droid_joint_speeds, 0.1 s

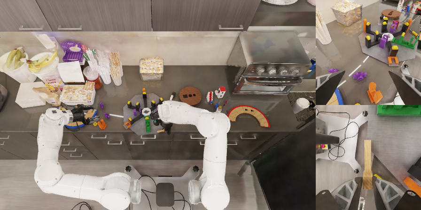R joints -145 87 127 -88 75 30 45, 416 -20 42, 0 -1 -100, 99 17 0, 13. L joints 121 11 -110 -71 -68 7 -66, 468 422 174, 50 -61 -62, -78 -62 -1, 77. Camera -111 26 1234, 51 1 -86, 1 -100 -1

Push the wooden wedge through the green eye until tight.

[-0.21, 0.24, 0.00, 0.49, -0.01, -0.02, 0.18, 1.00, 0.00, 0.00, 0.00, 0.00, 0.00, 0.00, 0.00, 0.00]
